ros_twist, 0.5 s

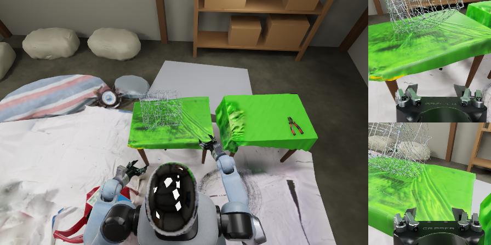R 564 -138 94, 82 35 -44, 43 -90 7, 71. L 371 254 105, 72 -31 -62, -40 -92 0, 73. Camera -96 -44 1261, 56 3 -83, 2 -100 -3

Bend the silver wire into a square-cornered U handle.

right_twist: {linear: {x: 0.026, y: 0.048, z: -0.014}, angular: {x: -0.11, y: 0.12, z: 0.24}}
right_gripper: {position: 0.057}
left_twist: {linear: {x: 0.071, y: -0.076, z: -0.018}, angular: {x: 0.01, y: 0.03, z: -0.19}}
left_gripper: {position: 0.058}
